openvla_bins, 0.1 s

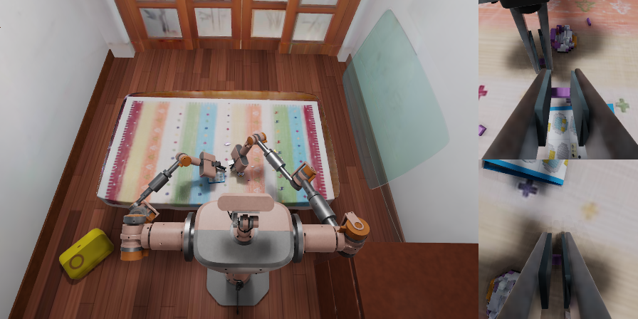R -41 57 1562, -36 54 76, -32 -84 44, 7. L -93 62 1516, 75 26 60, 7 88 -46, 14. Camera 1425, 2 -47 -88

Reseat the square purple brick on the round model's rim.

128 128 129 128 128 128 16 128 128 128 128 128 128 33
